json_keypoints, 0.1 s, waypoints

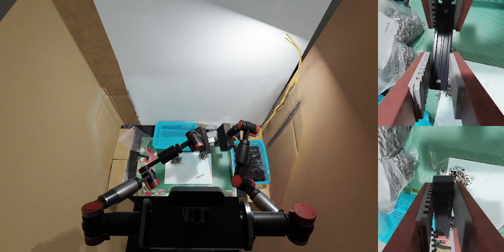R 495 -134 130, 8 34 -94, -98 -12 -13, 14. L 488 -87 140, 23 -38 -90, -96 -22 -15, 14. Camera -96 9 1381, 50 2 -87, 1 -100 -2
{"right": {"points": [485.7, -174.9, 242.1, 512.2, -132.1, 131.7, 478.4, -136.3, 127.4]}, "left": {"points": [461.0, -41.5, 247.7, 471.4, -90.9, 137.4, 504.6, -83.3, 142.6]}}

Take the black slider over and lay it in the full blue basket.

{"right": {"points": [487.1, -174.4, 242.2, 508.0, -132.7, 130.9, 483.1, -136.0, 127.9]}, "left": {"points": [461.2, -41.4, 247.7, 464.1, -92.7, 136.4, 512.7, -81.6, 144.0]}}
